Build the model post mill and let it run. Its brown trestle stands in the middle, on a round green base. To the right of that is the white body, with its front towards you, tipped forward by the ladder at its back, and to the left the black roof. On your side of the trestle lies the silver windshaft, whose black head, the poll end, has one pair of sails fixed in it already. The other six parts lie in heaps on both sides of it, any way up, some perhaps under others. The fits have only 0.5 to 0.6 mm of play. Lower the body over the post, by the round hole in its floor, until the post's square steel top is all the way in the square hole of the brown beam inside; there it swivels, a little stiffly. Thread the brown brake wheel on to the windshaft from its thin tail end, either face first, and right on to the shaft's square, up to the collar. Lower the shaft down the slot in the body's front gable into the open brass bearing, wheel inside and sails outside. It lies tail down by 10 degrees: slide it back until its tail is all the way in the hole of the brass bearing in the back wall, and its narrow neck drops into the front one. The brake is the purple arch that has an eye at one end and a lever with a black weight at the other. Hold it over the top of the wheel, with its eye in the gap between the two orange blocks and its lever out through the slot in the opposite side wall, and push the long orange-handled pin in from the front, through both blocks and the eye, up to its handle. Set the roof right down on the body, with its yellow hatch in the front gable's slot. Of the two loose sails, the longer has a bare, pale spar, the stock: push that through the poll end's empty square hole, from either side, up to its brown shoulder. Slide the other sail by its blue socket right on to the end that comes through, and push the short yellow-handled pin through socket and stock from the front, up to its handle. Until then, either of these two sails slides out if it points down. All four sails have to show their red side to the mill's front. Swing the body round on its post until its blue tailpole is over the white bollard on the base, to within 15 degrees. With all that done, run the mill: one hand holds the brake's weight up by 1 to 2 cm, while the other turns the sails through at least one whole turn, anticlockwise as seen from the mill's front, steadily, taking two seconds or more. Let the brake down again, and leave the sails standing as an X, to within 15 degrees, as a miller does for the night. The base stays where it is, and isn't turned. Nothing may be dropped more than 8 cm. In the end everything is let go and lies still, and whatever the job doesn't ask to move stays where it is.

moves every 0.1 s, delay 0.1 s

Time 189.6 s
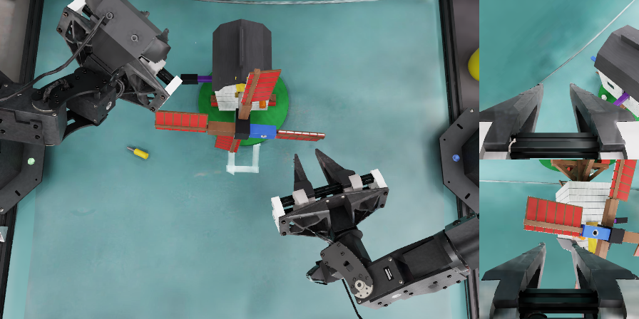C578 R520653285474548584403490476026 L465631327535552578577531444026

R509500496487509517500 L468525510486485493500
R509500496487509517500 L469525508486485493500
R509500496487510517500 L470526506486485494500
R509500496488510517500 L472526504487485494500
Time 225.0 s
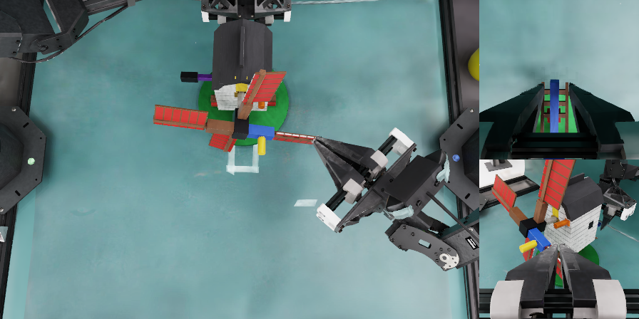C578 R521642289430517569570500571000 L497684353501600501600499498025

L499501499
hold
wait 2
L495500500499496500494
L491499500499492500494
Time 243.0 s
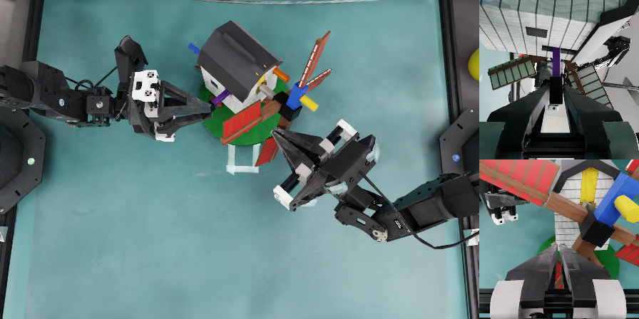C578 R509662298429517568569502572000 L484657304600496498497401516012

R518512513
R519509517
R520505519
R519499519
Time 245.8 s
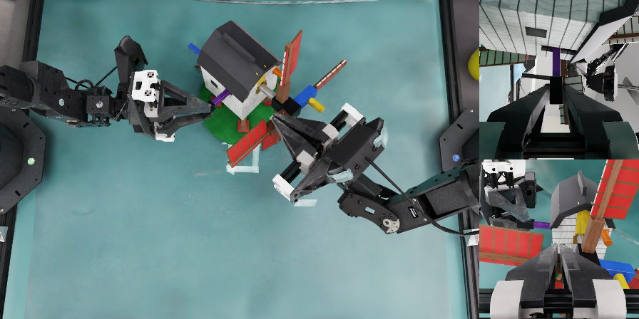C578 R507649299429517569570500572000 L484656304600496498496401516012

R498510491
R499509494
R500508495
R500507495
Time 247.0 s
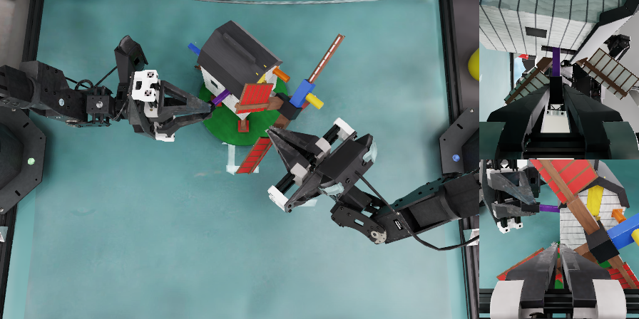C578 R506656297429517569570501572000 L484656304600496498496401516012

R503502498
R503502498
R503502498
R503502499
R502501499
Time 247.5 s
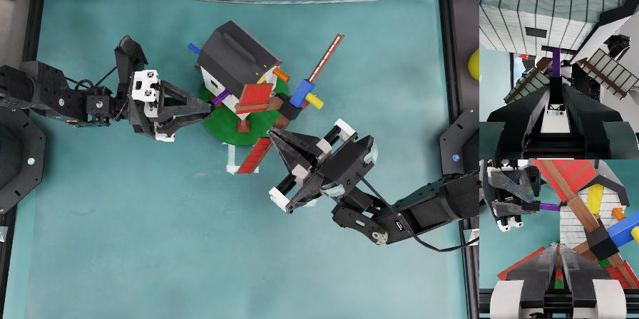C578 R507656296429517568569500572000 L484656304600496498496401516012

hold
hold
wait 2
R500499500 L501503499502499498490
R500497499 L502505499504499496490
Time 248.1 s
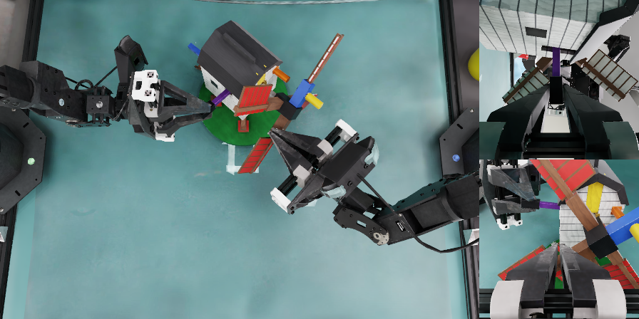C578 R507657296429517568569500572000 L484656304600496498496401515012

R501497499 L502506499503499497490
R501496499 L502507498503500496490
R500494498 L502509499505499495490
R500495498 L502507499504500496490
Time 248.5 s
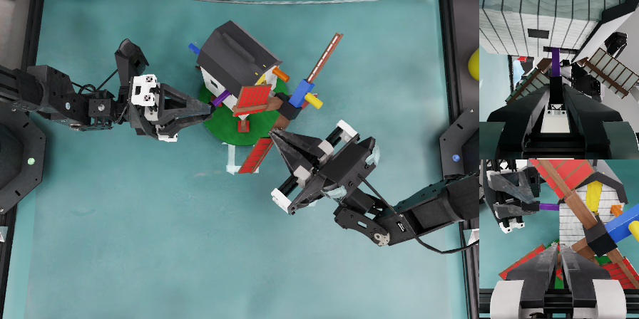C578 R507656296429517568569500572000 L484658304600490499490401510012

R500496499 L502505499
R499496500 L503503499
R499496500 L502503498
R499497500 L502502498
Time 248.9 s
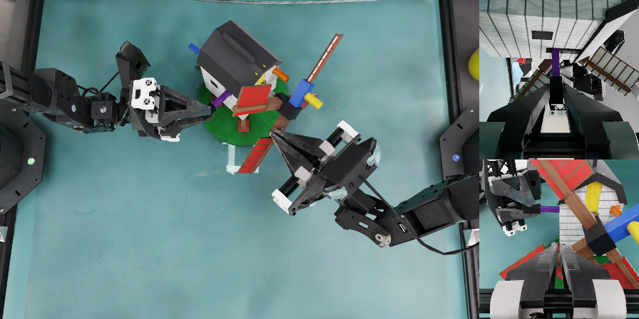C578 R507656296429518568569500572000 L484659304599489499489401508012

R499496500 L502502498
R499497500 L502503500
R499498500 L502502500
hold
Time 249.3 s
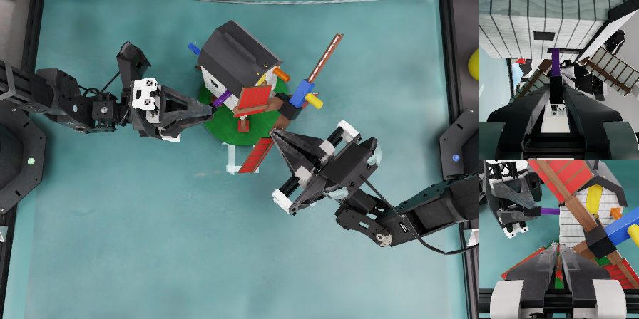C578 R507655296429517568569500572000 L484659304599488499488401508012

hold
hold
hold
L500501499500500500514
L500501499500500500514
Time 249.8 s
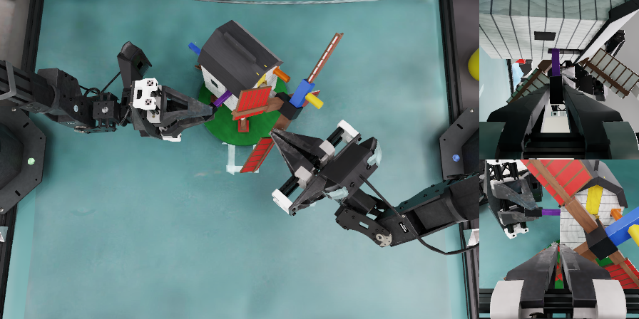C578 R507655295429517568569500572000 L485659304599488499488401508013

L500501499500500500512
hold
hold
hold
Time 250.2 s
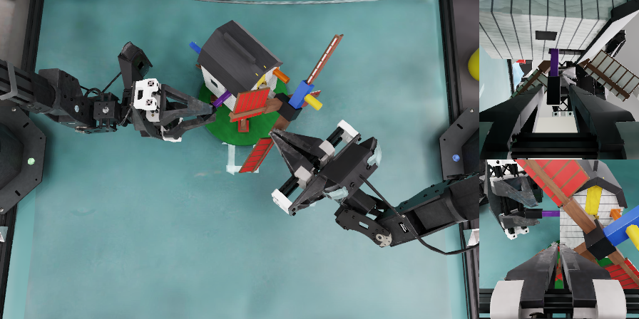C578 R507655295429517568569500572000 L485659304599488499488401508025

hold
R504498497 L491501500
R507497493 L483502501
R513496488 L475504502
R516497484 L473504504
R517498485 L476504504
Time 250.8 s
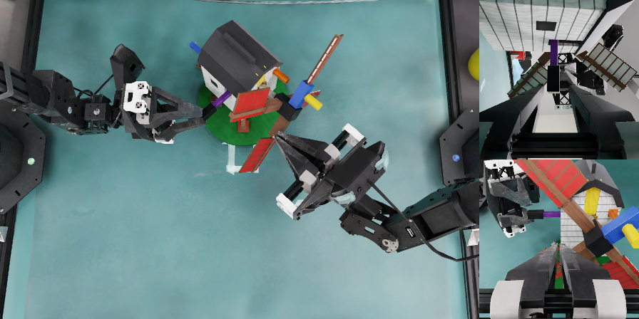C578 R510653292429517568569502572000 L479660303599488498488401508025

R513500490 L483502503
R512501494 L486503502
R511501495 L486503502
R510502494 L487503503
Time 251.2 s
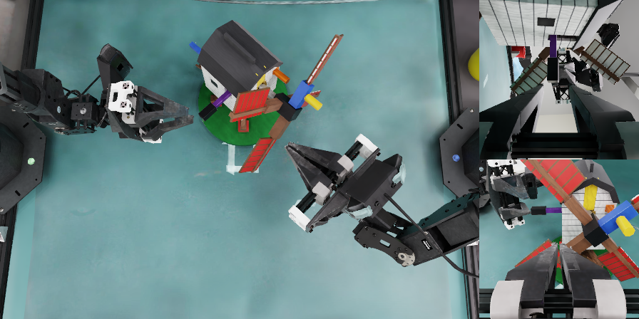C578 R513652289429517568569502572000 L475660303599487498487401508025

R509502494 L488504503
R509502494 L488504502
R509502495 L488504502
R509502496 L489505502
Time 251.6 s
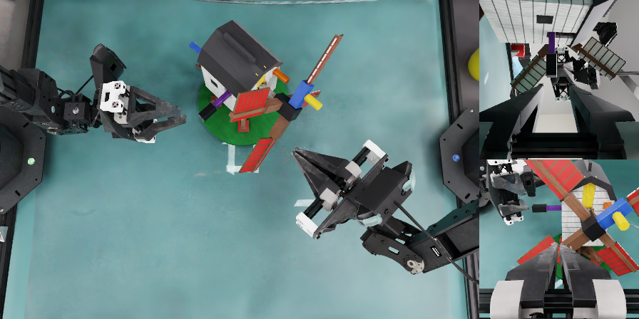C578 R515651286429517568569502572000 L472660303599487498487401508025

R507503498 L492504503
R505503499 L494504503
R503504500 L495504502
R503504501 L495504502499498502500
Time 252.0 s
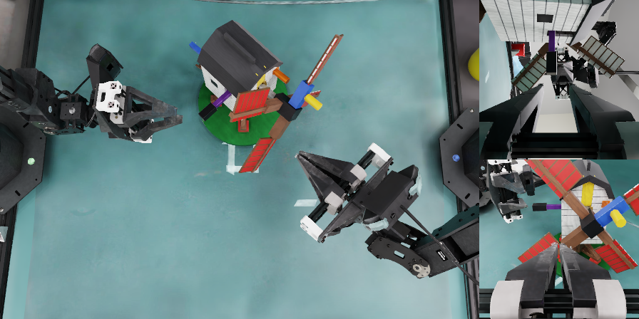C578 R516651286429517568569502572000 L471660303599487498487401508025

R503504501 L495503502
R502503500 L496504501
L497502501
L498502501
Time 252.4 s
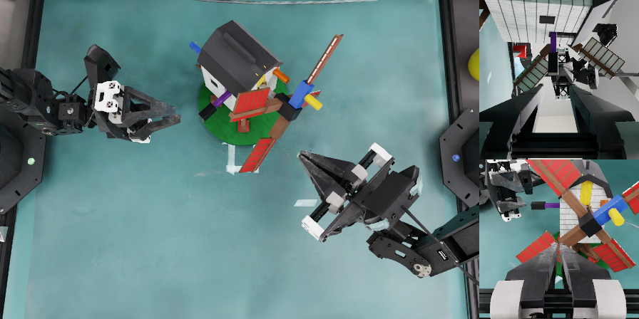C578 R517651286429517568569501572000 L470661304599488499488401508025

hold
hold
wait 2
R503500497500500500532
R505499495500500500532
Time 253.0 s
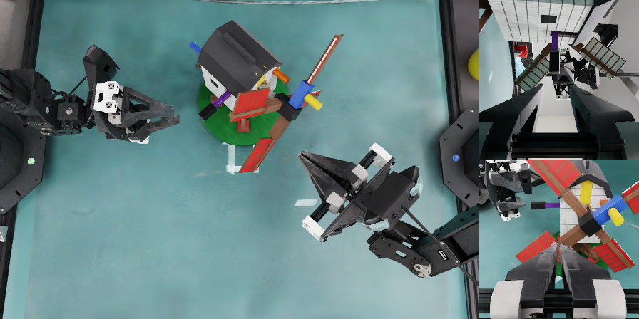C578 R517651286429517568569501572005 L470661304599488499488401508025

R506499494500500500522
R506498494500500500540
R506498495500500500536
R506498495500500500523
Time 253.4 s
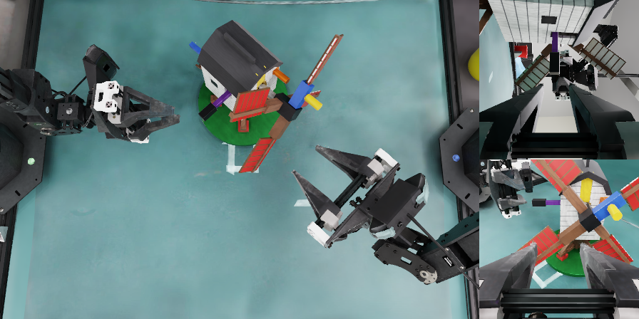C578 R519652283429517568569499572062 L470661304599488499488401508025

R506497496499500500505
R504497498
R502498500
R501498501
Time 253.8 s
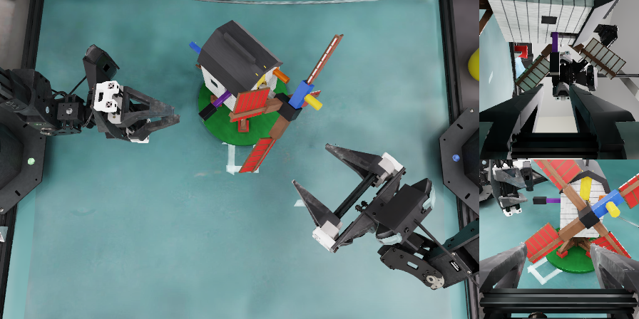C578 R521651282429517568569499572066 L470661304599488499488401508025

hold
hold
hold
hold
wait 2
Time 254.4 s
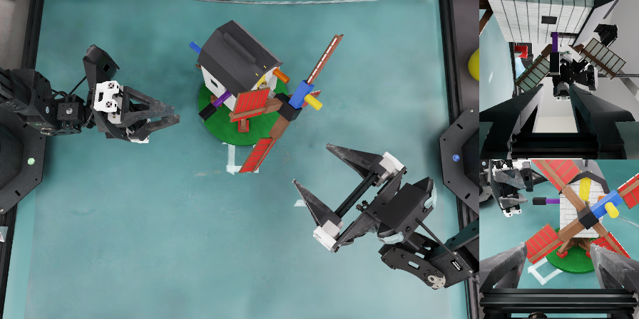C578 R521651282429517568569500572066 L470661304599488499488401508025

hold
hold
hold
hold
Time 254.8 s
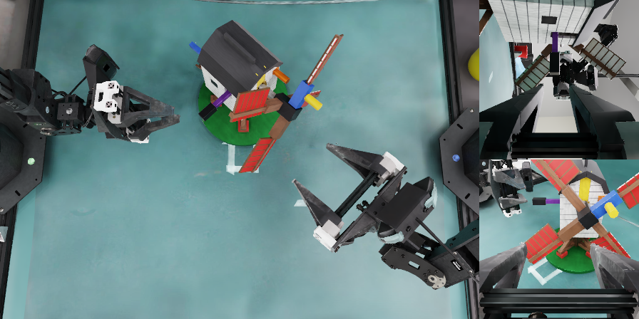C578 R521651282429517568569500572066 L470661304599488499488401508025

hold
hold
hold
hold
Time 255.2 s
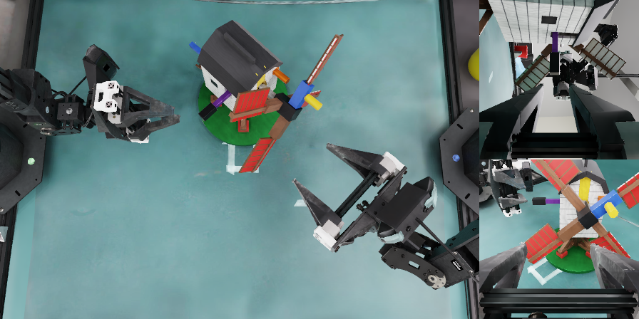C578 R521651282429517568569500572066 L470661304599488499488401508025

hold
hold
hold
hold
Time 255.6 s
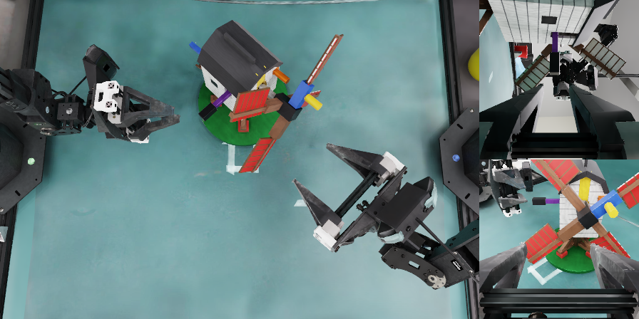C578 R521651282429517568569500572066 L470661304599488499488401508025

done
